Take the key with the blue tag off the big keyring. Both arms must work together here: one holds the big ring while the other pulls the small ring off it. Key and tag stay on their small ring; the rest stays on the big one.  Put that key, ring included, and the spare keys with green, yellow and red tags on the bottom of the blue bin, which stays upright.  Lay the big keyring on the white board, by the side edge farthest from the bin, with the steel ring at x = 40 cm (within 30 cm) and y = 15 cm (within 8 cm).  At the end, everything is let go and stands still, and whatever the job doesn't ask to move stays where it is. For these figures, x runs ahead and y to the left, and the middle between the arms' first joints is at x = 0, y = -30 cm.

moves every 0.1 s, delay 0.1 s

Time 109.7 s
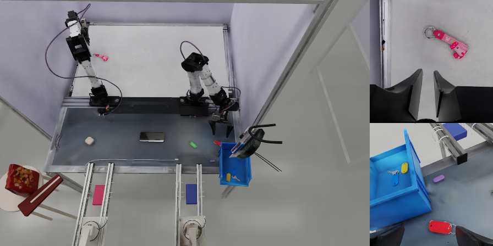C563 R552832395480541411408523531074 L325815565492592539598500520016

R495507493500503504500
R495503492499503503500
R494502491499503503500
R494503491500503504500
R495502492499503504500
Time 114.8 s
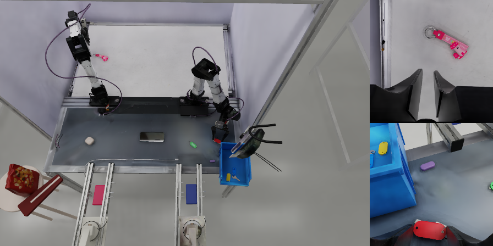C563 R549845393471547417406504535048 L325815565492592539598500520016

R495479501493502494490
R496491501496502497490
R496495501497502499490
R496494500496502498490
R497494500496502498490
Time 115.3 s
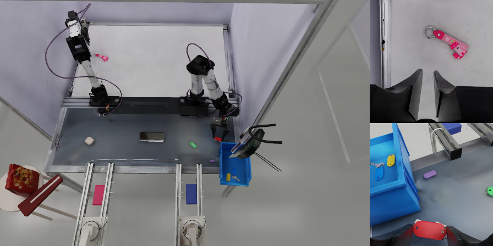C563 R549838393474544414407512534048 L325815565492592539598500520016

R497493499496501498490
R500491497496501498490
R501490497496501498490
R500493497497501499490
R499496498
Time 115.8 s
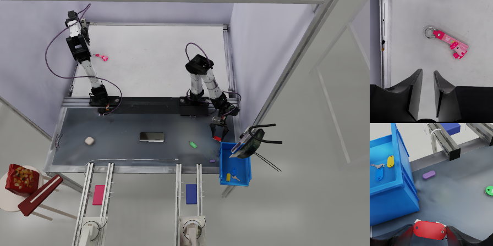C563 R548838394475544414407514534048 L325815565492592539598500520016

R499497498
R499498499
hold
hold
hold
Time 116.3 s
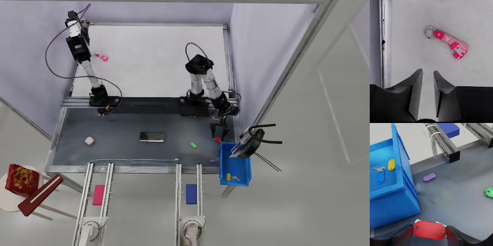C563 R548837393474542413408515535048 L325815565492592539598500520016

hold
R499489503499498497490
R498477507498496495490
R496457514495492490490
R495447521495488488490
R500447519497482489490
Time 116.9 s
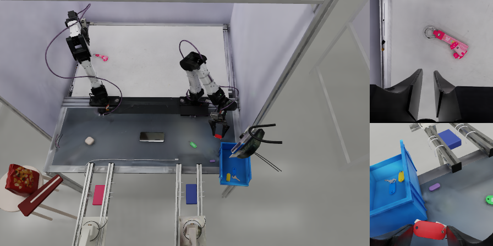C563 R547825394479536409409528531048 L325815565492592539598500520016

R508451514499477492490
R519467496500473499490
R531473481499469503490
R539477469495470505490
R544474464491470504490
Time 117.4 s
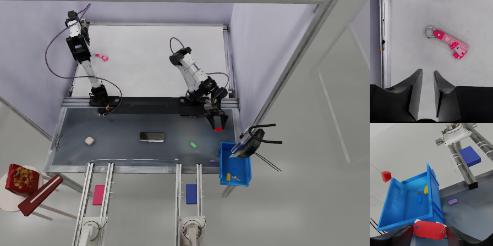C563 R546806395498530404410540514048 L325815565492592539598500520016

R543473468488473502490
R542473464487478499490
R541476460487483497490
R539480459488487496490
R536486458490490495490
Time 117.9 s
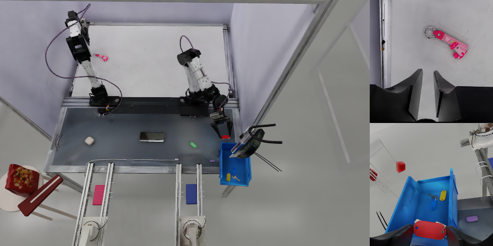C563 R556806381517526405406534493048 L325815565492592539598500520016

R533488458490493494490
R530488462490494494490
R529494461491495494490
R528497461492496494490
R525495464493496494490
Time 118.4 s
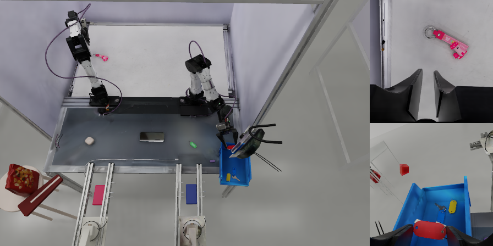C563 R564810368519522404407534490048 L325815565492592539598500520016

R524500465494497495490
R523504465495497495490
R521502470496497495490
R519510470498498496490
R518513470500499496490
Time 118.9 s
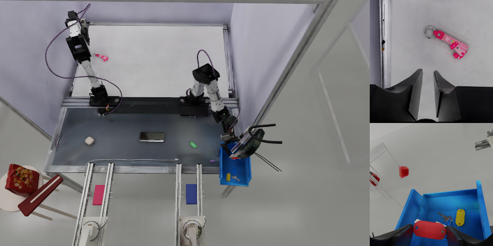C563 R570817356518522404407535490048 L325815565492592539598500520016

R516507475499498495490
R513516478503499497490
R510521481506500498490
R511527483510500500490
R508538489515500503490
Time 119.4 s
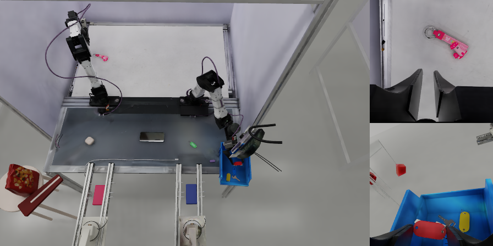C563 R573823349516525405407535493048 L325815565492592539598500520016

R503543499520500506490
R501543504523499508490
R501533505518499506490
R500531508519498506490
R500531510519498506490
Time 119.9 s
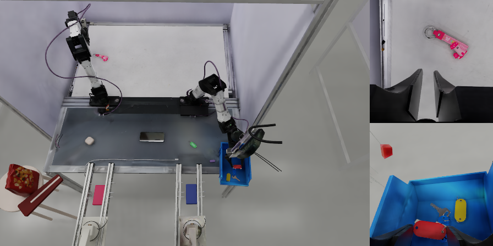C563 R573833348512544411404528501048 L325815565492592539598500520016

R501530510519498505490
R502525508515498503490
R502523509515497502490
R503521509514497502490
R505519508513497501490
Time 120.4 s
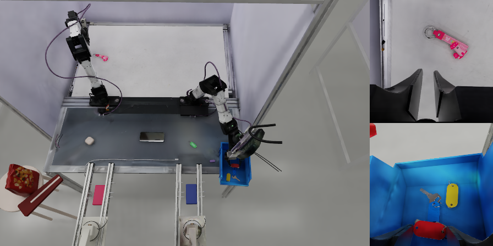C563 R572840351507558419402519505048 L325815565492592539598500520016

R506518508513497500490
R506519509513497500490
R506518508513497500490
R506515506511497499490
R507513505508497498490
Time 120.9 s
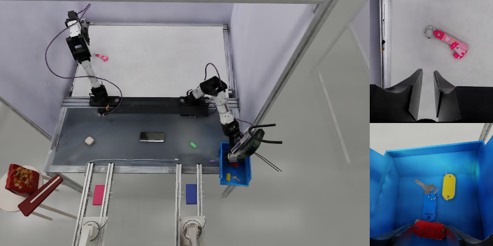C563 R571842353505566425401515507048 L325815565492592539598500520016

R507511503506497497490
R507510502505497497490
R507509501504497496490
R507509501504498496490
R506507500503498497490
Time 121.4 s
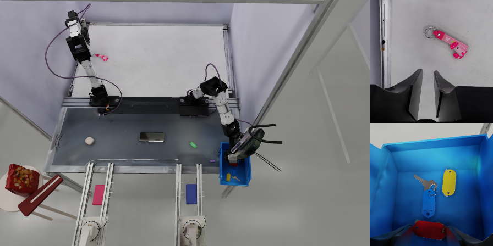C563 R571844354505569428401514506048 L325815565492592539598500520016

R505503500502499497490
R504499499
R502498499
R500498499
hold
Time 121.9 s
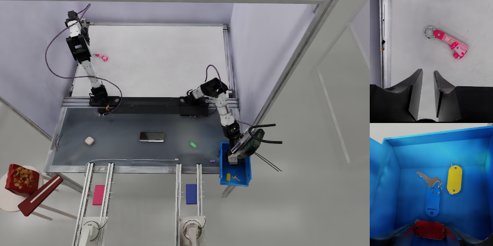C563 R573846355509571430402517505048 L325815565492592539598500520016

hold
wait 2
R500499500500500501514
R500498500500500501508
R500498500500500501507
hold
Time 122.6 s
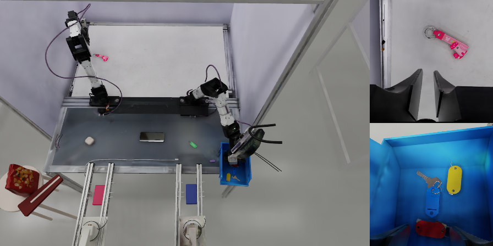C563 R573846355508571430402517505056 L325815565492592539598500520016

hold
hold
R500494497495500499500
R500489493491501498500
R501479488484501495500
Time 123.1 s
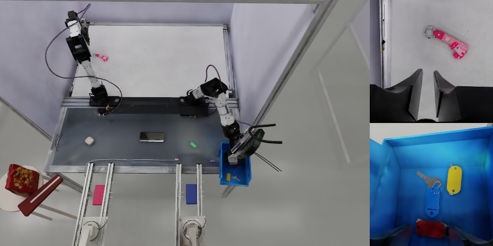C563 R573845354509571430402517505055 L325815565492592539598500520016

R501471484477502492500
R501458483473502490500
R504444479468502487500
R506430480466501486500
R505425484466500486500
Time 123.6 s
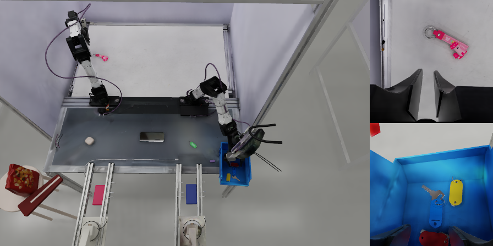C563 R573840350512555417403526503055 L325815565492592539598500520016

R501424496469499488500
R498424505472497489500
R492429521476496492500
R489433531480496494500
R487447539485495497500
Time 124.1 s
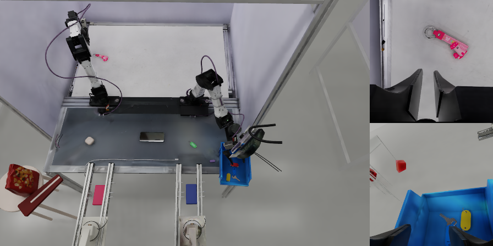C563 R572819351518527405407537493055 L325815565492592539598500520016

R487458541490495499500
R487471540493495500500
R492484544498493503500
R496494549502491506500
R498501553504489508500
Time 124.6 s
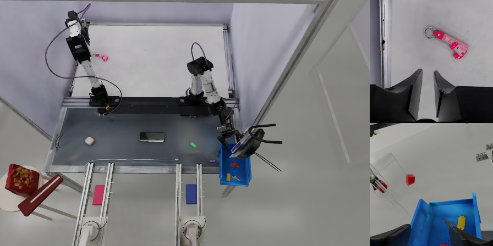C563 R565802364520515403409539487055 L325815565492592539598500520016

R500506541504491507500
R504511541507489509500
R509515543509486512500
R512518550511484514500
R511514555510482514500
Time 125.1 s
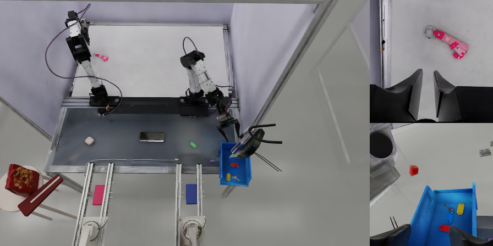C563 R565799376526519405408534481055 L325815565492592539598500520016

R508515556511481515500
R506518551511482515500
R504517551511482516500
R504513552510481516500
R504507548508482514500
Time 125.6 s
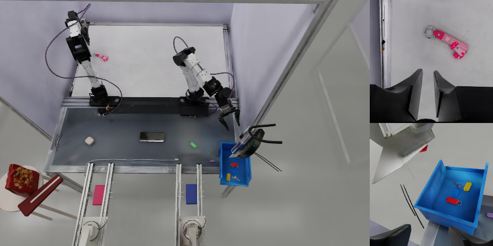C563 R567800396541534415409524466055 L325815565492592539598500520016

R501504549508481514500
R498504550508480515500
R497506546508482514500
R494507548508481514500
R492508549508480515500
